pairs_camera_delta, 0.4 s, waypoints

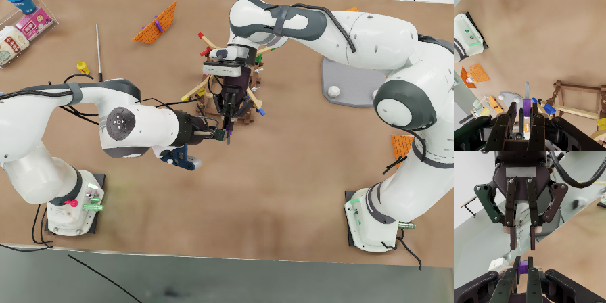R 3 -76 983, -18 98 11, -81 -21 55, 14. L -18 -53 959, 56 1 83, -81 -21 55, 27. Camera 1205, 2 -35 -94

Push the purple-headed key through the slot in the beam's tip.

R: position x=+0 y=+0 z=+0 rotation rx=+0.0 ry=+0.0 rz=+0.0 grip=-14 | L: position x=-28 y=+0 z=-37 rotation rx=-0.2 ry=+0.0 rz=+0.2
